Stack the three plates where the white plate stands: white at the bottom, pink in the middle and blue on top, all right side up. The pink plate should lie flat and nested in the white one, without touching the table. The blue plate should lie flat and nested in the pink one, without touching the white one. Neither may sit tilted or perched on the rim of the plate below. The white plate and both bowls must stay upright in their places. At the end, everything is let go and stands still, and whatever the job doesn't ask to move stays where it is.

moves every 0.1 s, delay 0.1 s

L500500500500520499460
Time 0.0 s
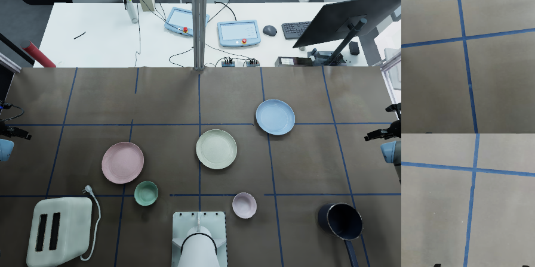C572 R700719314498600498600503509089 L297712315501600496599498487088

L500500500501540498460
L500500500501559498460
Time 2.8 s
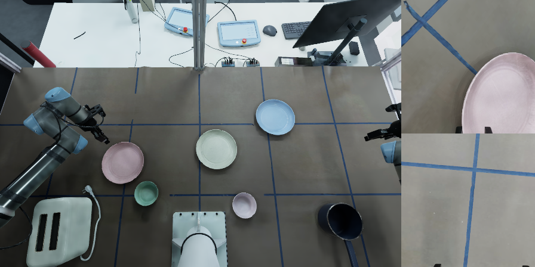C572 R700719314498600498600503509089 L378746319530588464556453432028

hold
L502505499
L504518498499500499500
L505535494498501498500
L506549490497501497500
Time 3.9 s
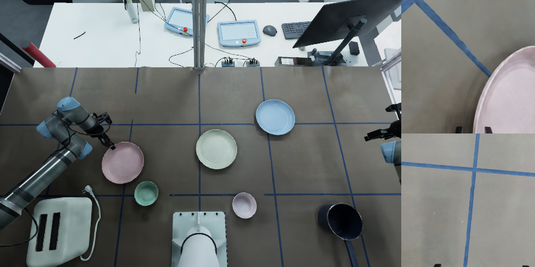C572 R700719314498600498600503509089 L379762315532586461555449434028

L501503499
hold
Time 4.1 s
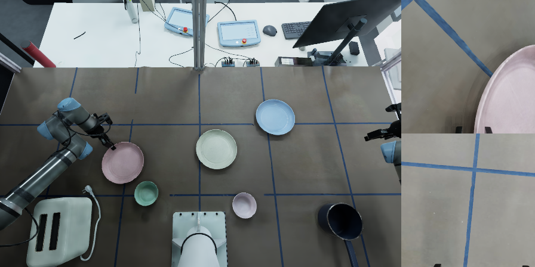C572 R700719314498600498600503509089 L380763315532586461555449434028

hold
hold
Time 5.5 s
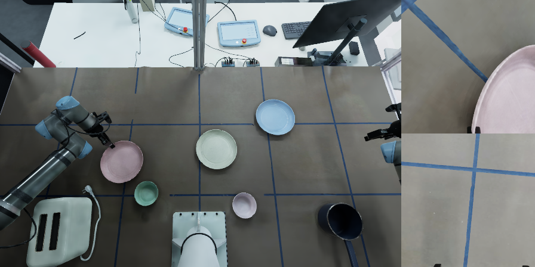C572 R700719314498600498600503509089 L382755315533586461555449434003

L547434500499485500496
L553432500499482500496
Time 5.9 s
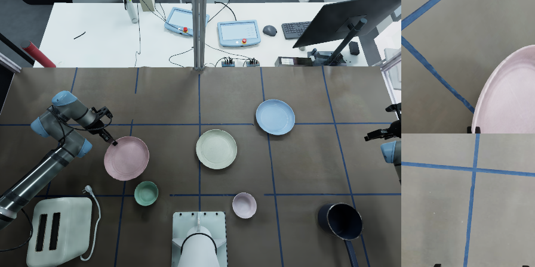C572 R700719314498600498600503509089 L394740315538586465563448442003

L558432500500480499496
L543448500500485500496
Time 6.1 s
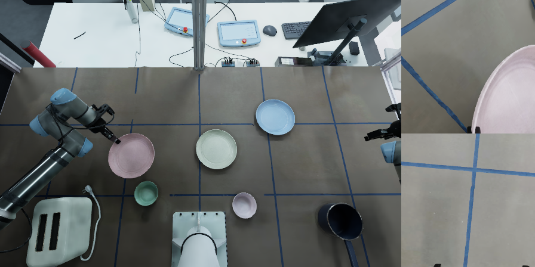C572 R700719314498600498600503509089 L401732315541585468567448447003

L529464500500490500496
L516478500500494500496
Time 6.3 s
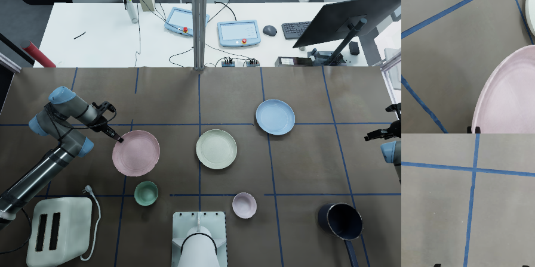C572 R700719314498600498600503509089 L406726315543585470571448452003

L508488501
L503493501
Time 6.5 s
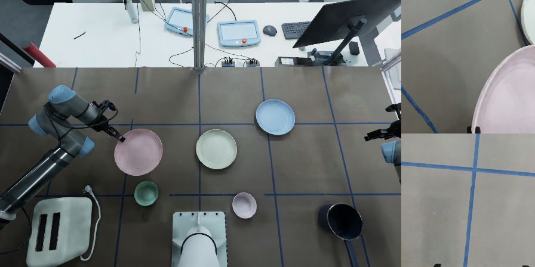C572 R700719314498600498600503509089 L408724315543585471572448454003

L501496501
L500497501
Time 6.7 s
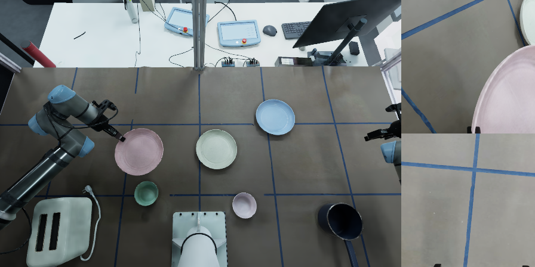C572 R700719314498600498600503509089 L408723315543585471572448454003

L500498501
L500498501
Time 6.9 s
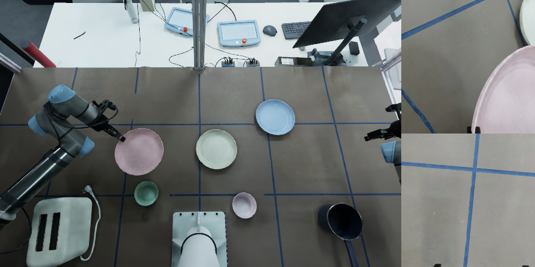C572 R700719314498600498600503509089 L408723315544585471572448454003

L500498501
hold
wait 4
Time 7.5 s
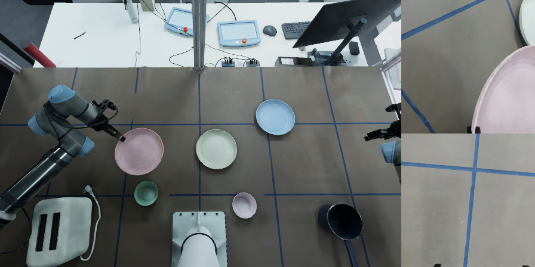C572 R700719314498600498600503509089 L408723315544585472572448454003

hold
hold
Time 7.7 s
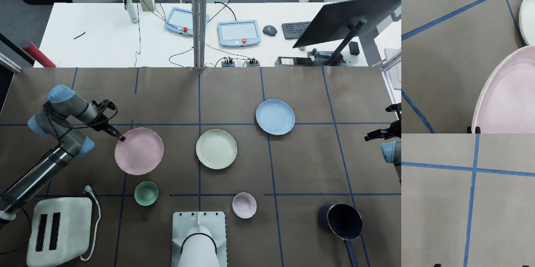C572 R700719314498600498600503509089 L408723315544585472572448454003

hold
L503503501
L511508503500498502496
L524516506500496504496
L541526509501493506496
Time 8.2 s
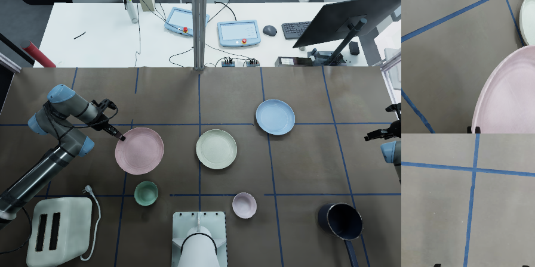C572 R700719314498600498600503509089 L409723316543586472573449455003

L559535512501490507496
L578541514502487508496
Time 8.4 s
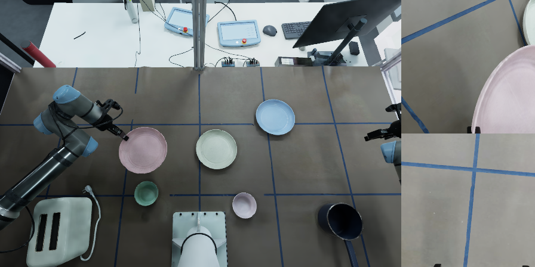C572 R700719314498600498600503509089 L414727317542587474576451457003

L596545513503484507496
L612546511503481505496
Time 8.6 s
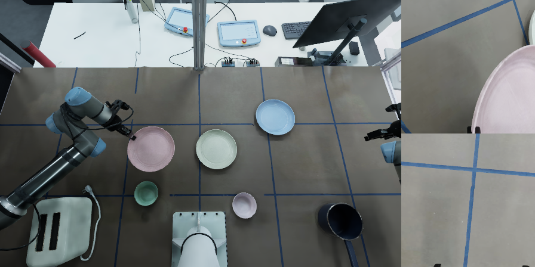C572 R700719314498600498600503509089 L424732319540589477580454461003

L625545506503478503496
L600533502503482501496
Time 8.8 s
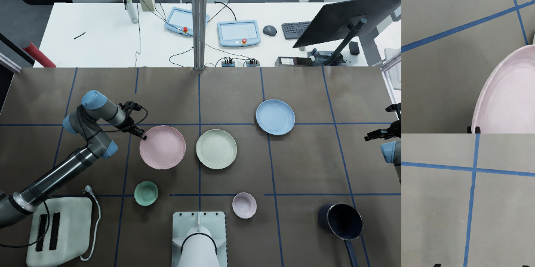C572 R700719314498600498600503509089 L437737321539590482584457467003

L606529497502481499496
L610525492502480496496
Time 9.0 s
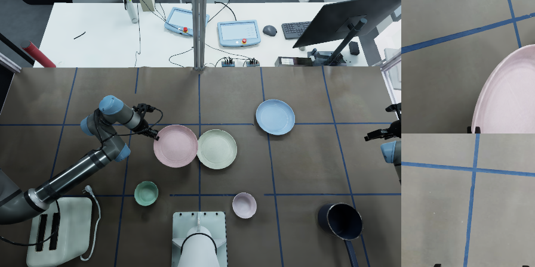C572 R700719314498600498600503509089 L450741321540590486586457473003

L618522487501478494496
L620517483500478492496
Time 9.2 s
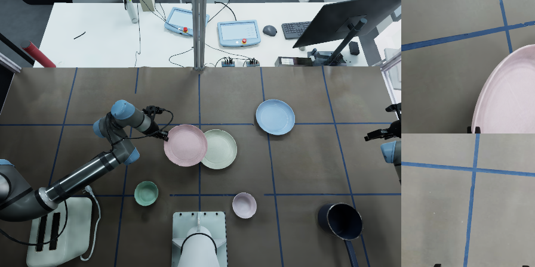C572 R700719314498600498600503509089 L463744321543590491588456480003

L612512480499479492496
L596508480498482492496
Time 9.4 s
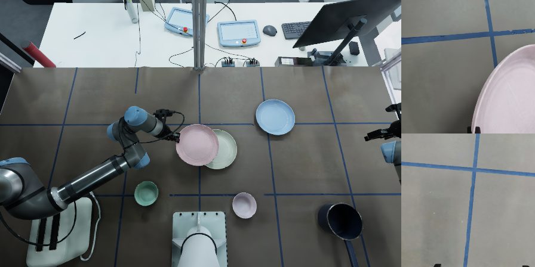C572 R700719314498600498600503509089 L478746319546589495588454488003

L572505483498486493496
L548503488499491495496
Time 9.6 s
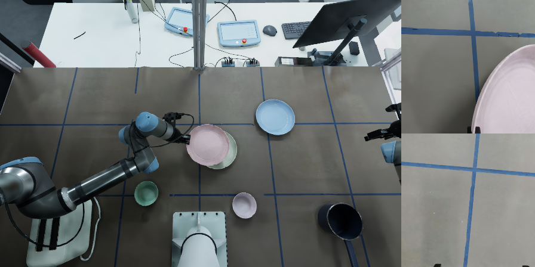C572 R700719314498600498600503509089 L489747317549587498587451495003

L528502492499495497496
L515501495
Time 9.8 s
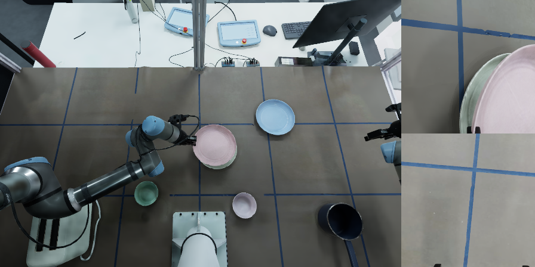C572 R700719314498600498600503509089 L494747315551586499586449498003

L508501496
L504501497
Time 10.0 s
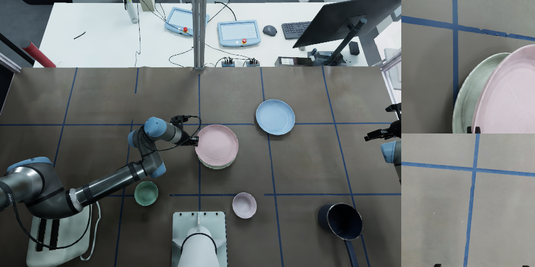C572 R700719314498600498600503509089 L495747315551586500586449499003

L502501498
L501502498
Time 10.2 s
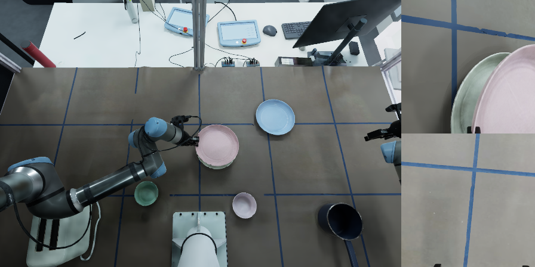C572 R700719314498600498600503509089 L495747315552586500586448499003

L501501498
L501501498
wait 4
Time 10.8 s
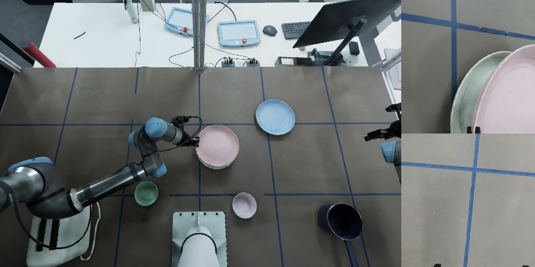C572 R700719314498600498600503509089 L496747314552586499586448499004

L500510499
L500527498
L499536497
L499532497
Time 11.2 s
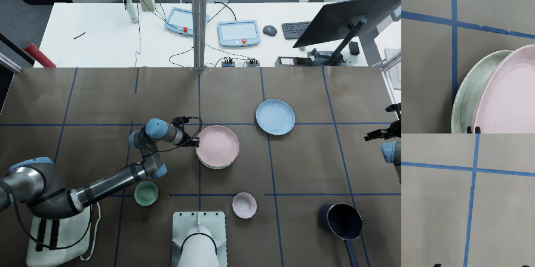C572 R700719314498600498600503509089 L496751314552586499586448499004

L499523498
L499513499
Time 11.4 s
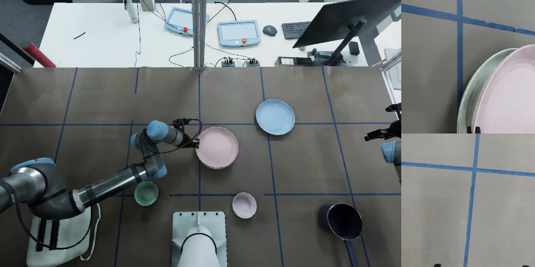C572 R700719314498600498600503509089 L496755314552586499586448499004

L500507500
L500503500
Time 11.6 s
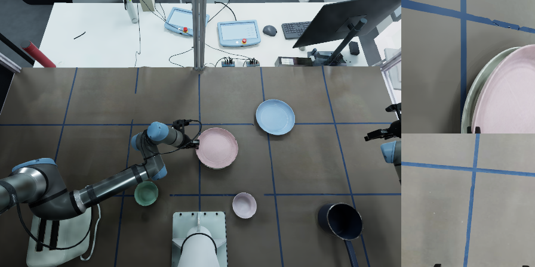C572 R700719314498600498600503509089 L496756313552586499586448499004

hold
hold
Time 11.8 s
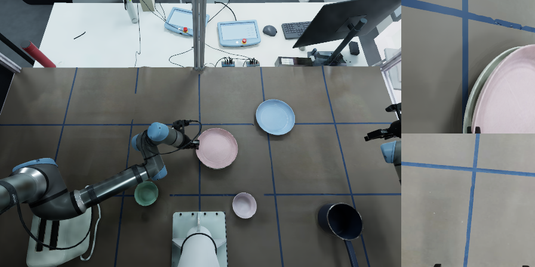C572 R700719314498600498600503509089 L496757313552586499586448499004

L500497500
L500497500
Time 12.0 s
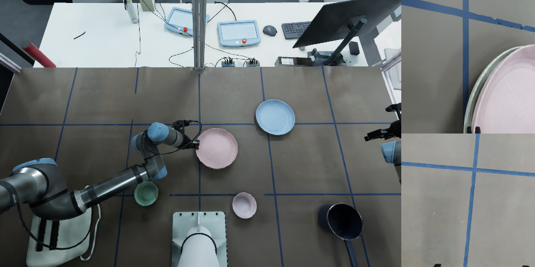C572 R700719314498600498600503509089 L496757313552586499586448499004

L500497500
L500497500
L500497500
L500497500
L499498501
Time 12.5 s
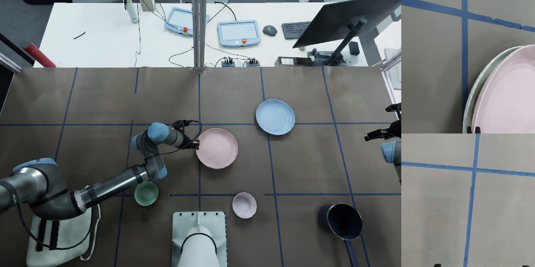C572 R700719314498600498600503509089 L496757313552586499586448499004

hold
hold
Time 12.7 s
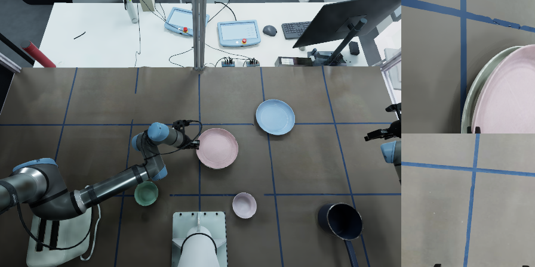C572 R700719314498600498600503509089 L496756313552586499586448499004

L498500501
L498501501
L498501501
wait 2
L499500501500500500525
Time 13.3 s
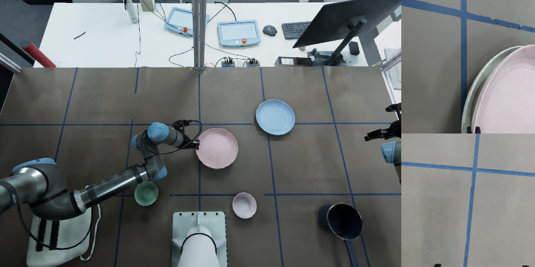C572 R700719314498600498600503509089 L496756313552586499586448499004

L499499501500500500525
L498498501500500500525
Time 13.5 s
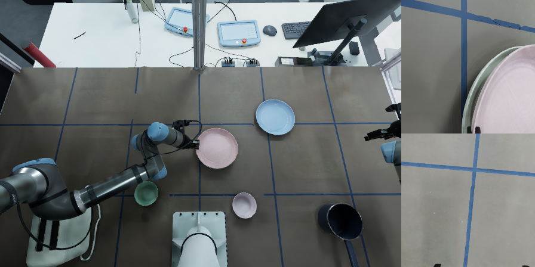C572 R700719314498600498600503509089 L496756313552586499586448499004

L498497500500500500525
L493489500500500500511
